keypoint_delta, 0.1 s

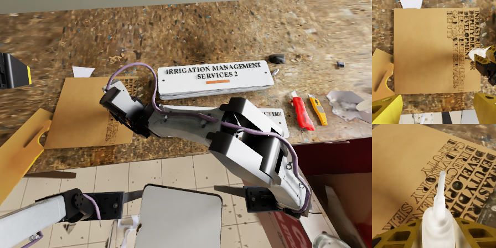R -234 490 271, -57 57 58, 75 8 66, 25. L -370 253 201, -3 90 44, 100 1 6, 67. Camera 557, 1 93 37, 100 -1 0

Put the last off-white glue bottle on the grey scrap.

R500470500497488507488488500 L500500500505500501496500500
